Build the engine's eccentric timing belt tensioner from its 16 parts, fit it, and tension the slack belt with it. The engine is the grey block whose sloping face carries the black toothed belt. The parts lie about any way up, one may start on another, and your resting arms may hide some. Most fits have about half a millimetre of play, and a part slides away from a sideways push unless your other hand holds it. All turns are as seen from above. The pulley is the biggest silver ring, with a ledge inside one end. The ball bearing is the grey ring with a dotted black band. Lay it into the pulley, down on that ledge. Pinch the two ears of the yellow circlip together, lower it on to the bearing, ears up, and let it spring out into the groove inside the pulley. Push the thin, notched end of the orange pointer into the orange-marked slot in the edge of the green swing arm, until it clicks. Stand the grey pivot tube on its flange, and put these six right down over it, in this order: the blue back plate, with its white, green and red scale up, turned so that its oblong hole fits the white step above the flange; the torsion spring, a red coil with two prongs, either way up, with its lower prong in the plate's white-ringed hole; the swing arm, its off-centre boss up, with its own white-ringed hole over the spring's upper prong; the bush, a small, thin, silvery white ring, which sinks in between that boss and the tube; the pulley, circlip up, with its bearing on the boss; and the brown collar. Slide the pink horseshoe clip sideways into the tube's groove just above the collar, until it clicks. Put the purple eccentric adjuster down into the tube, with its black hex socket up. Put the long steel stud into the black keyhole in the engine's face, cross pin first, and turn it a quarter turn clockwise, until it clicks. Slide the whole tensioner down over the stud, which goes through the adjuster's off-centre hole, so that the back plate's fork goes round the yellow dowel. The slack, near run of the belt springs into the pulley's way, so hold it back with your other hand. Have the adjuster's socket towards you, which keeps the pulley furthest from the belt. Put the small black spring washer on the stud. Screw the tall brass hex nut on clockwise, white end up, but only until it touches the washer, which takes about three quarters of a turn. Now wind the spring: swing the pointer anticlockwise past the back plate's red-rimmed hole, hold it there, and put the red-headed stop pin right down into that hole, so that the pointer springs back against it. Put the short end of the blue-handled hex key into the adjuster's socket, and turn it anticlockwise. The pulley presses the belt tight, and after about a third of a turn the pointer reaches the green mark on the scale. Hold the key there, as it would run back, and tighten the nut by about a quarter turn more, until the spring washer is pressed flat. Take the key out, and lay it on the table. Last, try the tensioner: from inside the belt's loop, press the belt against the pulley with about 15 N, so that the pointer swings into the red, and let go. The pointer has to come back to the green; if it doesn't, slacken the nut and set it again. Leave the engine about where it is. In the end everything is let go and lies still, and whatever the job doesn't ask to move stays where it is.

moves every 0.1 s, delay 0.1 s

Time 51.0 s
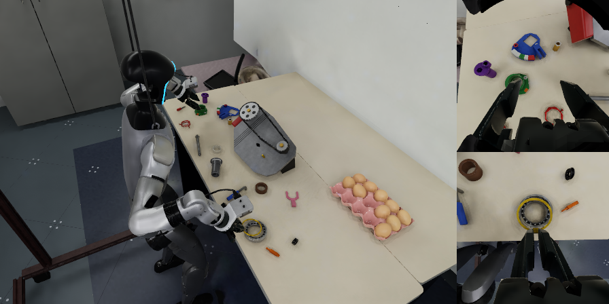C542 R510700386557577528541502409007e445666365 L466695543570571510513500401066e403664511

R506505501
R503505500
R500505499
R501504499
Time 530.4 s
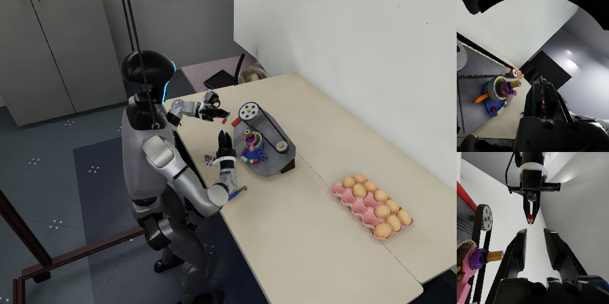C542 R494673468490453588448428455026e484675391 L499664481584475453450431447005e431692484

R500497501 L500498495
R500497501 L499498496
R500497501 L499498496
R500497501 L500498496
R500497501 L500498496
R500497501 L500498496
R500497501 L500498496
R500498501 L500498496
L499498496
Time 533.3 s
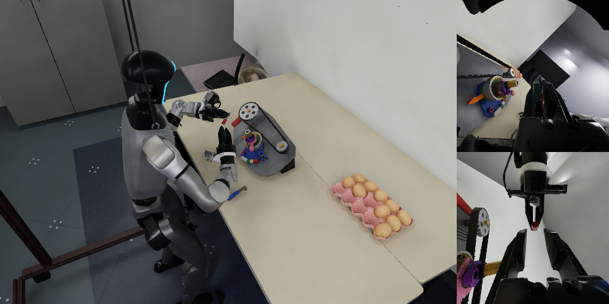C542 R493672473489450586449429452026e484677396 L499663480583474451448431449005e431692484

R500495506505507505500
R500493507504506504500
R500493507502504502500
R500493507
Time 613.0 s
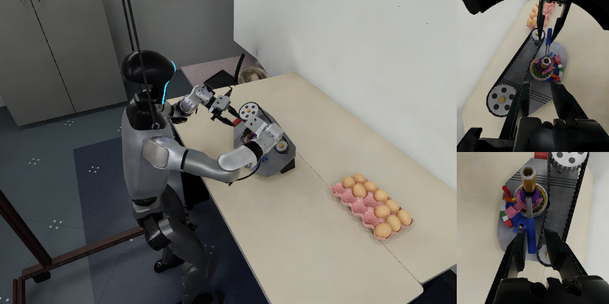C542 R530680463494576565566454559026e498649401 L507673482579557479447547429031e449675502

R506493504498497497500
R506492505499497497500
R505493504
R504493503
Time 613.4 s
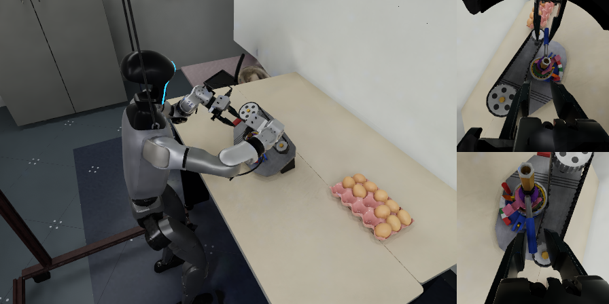C542 R531680464493578562562455564027e498648405 L507673482579557479447547429031e449675502

R503494502
R503493502
R503493502
R503493502
R503493503
R503493503
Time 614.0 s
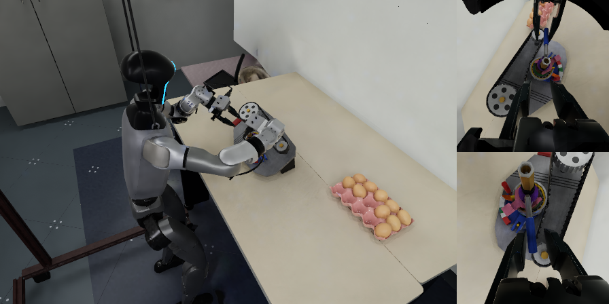C542 R531680464493578562562455564027e499648405 L507673482579557479447547429031e449675502

R503493503
R502493503
R502493503
R502495502
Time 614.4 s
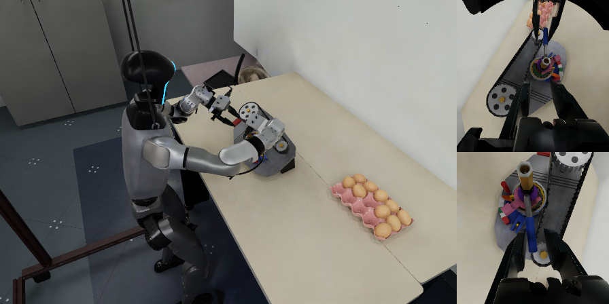C542 R531679464493578562562455564027e499648406 L507673482579557479447547429031e449675502

R502495502
R502495502
R502495502
R502495502
R502495502
R502495502
R502495502
R502495501
R502495501
R501496501
R501496501
R501496502
R501496501
R501496501
R501496502
R501496501
R501496501
R502495504499499498500
R504493507498497497500
R504494507497496497500
R503495505498496498500
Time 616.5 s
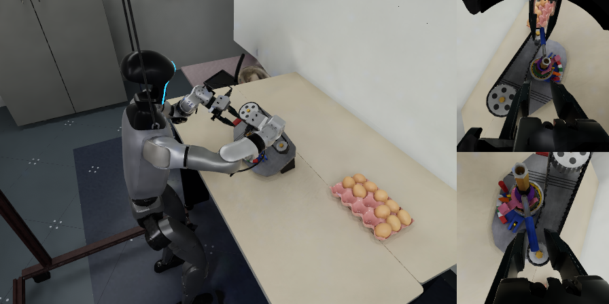C542 R532678465494580560560454566027e499647408 L507673482579557479447547429031e449675502

R502496504498496498500
R502496504499497498500
R502497503
R501497502
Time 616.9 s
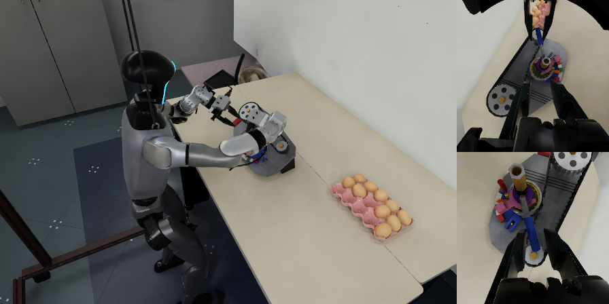C542 R533677467493581558556455570027e499646412 L507673482579557479447547429031e449675502

R501498501
R500498501
R500498501
R500498501
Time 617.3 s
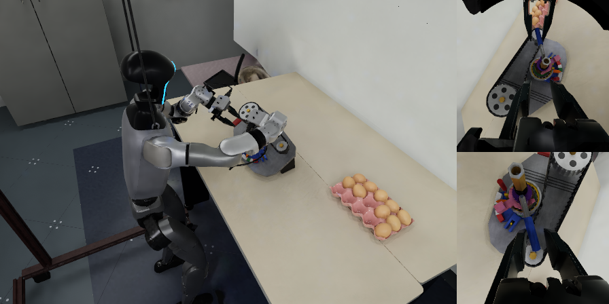C542 R533677467493581558556455570027e499646412 L507673482579557479447547429031e449675502

R500498501
R500498501
R500498501
R500498501
R500498501
R500498501
R501498501
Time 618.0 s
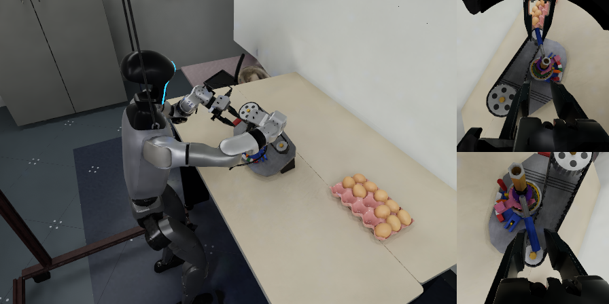C542 R533677467493581558555455570027e499646412 L507673482579557479447547429031e449675502

R501498501
R500498501
R500498501
R500498501
R500498502
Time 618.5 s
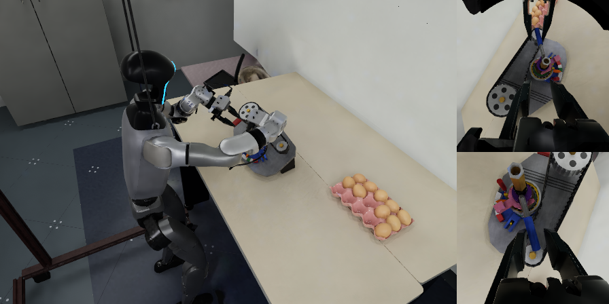C542 R533677467494581558555455570027e499645413 L507673482579557479447547429031e449675502

R501497503500499500500
R501497505
R501497504
R500498503
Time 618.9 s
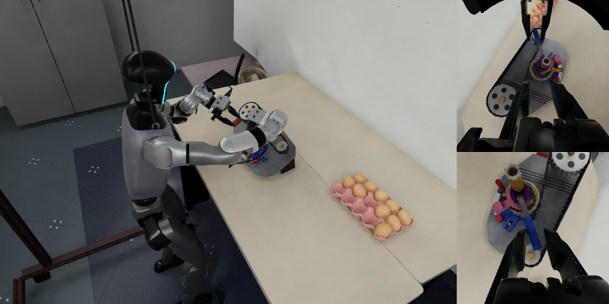C542 R533676468493581558555455570027e499645414 L507673482579557479447547429031e449675502

R500499502
hold
hold
hold
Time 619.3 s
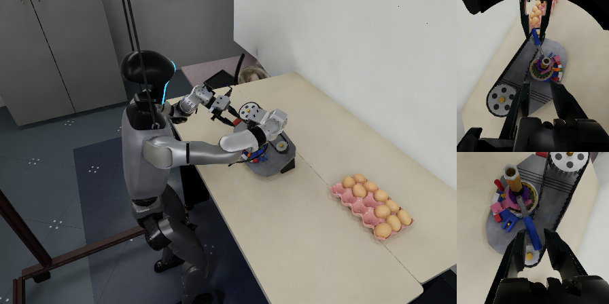C542 R533676468493581558555455570027e499645415 L507673482579557479447547429031e449675502

hold
hold
hold
L503493497501500496500
L506485494501500493500
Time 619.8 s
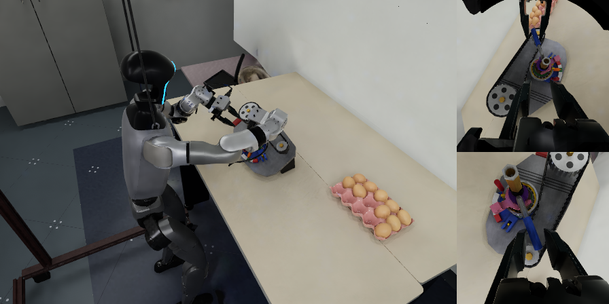C542 R533676468493581558555455570027e499645415 L507673482579557479447547429031e449675501

L512481487497497486500
L515482483493494481500
L514492483488487484500
L513498489486482488500
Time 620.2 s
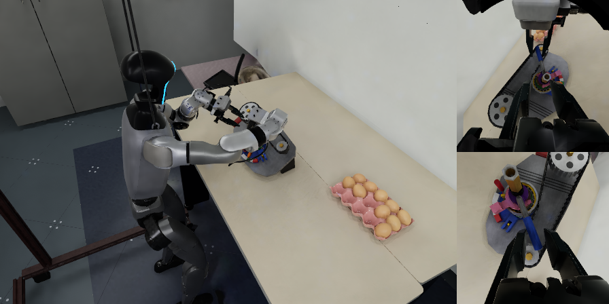C542 R533676468493581558555455570027e499645415 L511668476588543479458549424031e452678494

L509507493487479496500e503515454
L507514495490479502500e502510456
L504514499495482504500
L502515500497486505500
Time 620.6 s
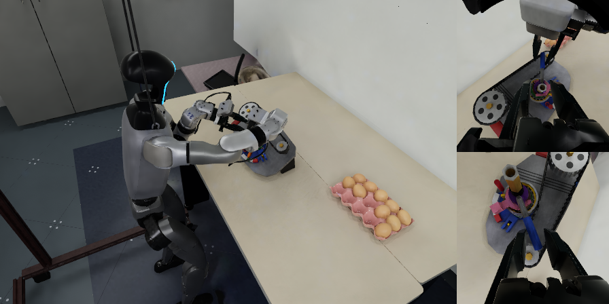C542 R533676468493581558555455570027e499645415 L514671473593536494480537410031e453684479

L501509500499493503500
L500504498
L500501498
L500501497
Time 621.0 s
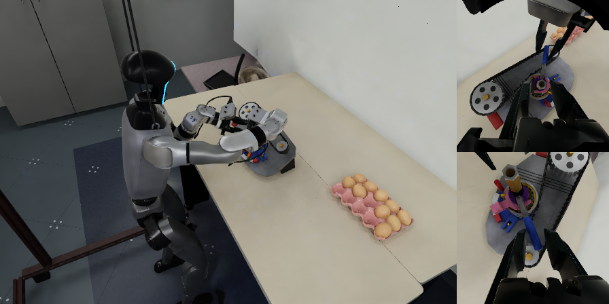C542 R533676468493581558555455570027e499645415 L515674474592539502487535407031e453684475

L500501497
L500500496
L500500496
L500500496
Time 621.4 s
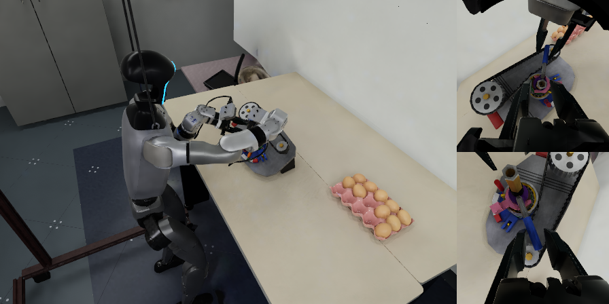C542 R533676468493581558555455570027e499645415 L515674474592539502487535407031e452684475

L500500496
L500500496
L500500496
L500500496
L500500496
L500500496
L500500497
L500500498
L500500498
L500500498
L500500498
L500500498
L500500498
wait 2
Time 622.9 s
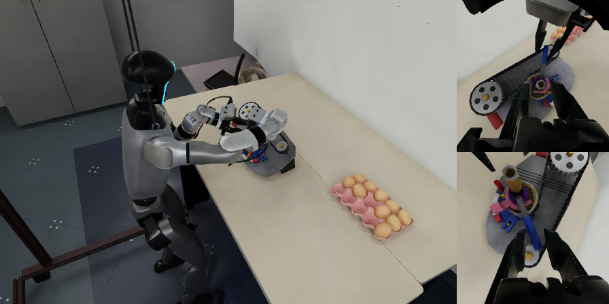C542 R533676468493581558555455570027e499645415 L515674473592539502487535407031e452684475

L500502499502504501500
L501503499504508502500
L501504499505511503500
L501503499505511503500
L503504500503508502500e495504496
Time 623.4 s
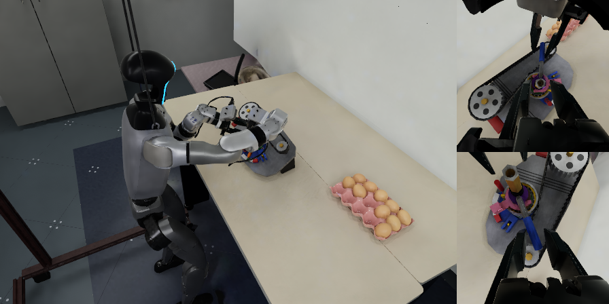C542 R533676468493581558555455570027e499645415 L515675473591542496478539411031e452684477

L504505501501504501500e492506488
L505508506
L506507508
L504505504
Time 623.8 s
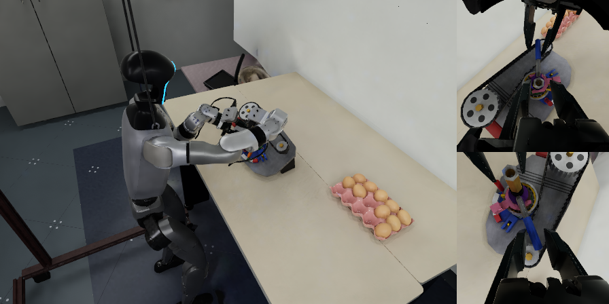C542 R533676468493581558555455570027e499645415 L516678473589544492472540413031e450686476

L502502500
hold
hold
hold
